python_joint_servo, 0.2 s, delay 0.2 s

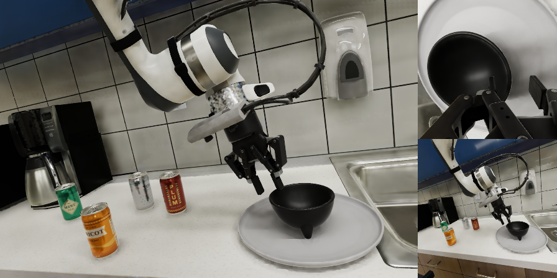R joints -14 7 -2 -137 -27 141 21, 459 -186 83, -9 -27 -96, 31 90 -29, 44. Camera -40 -265 293, 92 35 -17, 32 -93 -19
arm.servo_j([-0.247, 0.117, -0.042, -2.388, -0.468, 2.453, 0.364])
arm.gripper.move(0.044)

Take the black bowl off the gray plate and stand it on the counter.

arm.servo_j([-0.257, 0.157, -0.054, -2.396, -0.491, 2.502, 0.376])
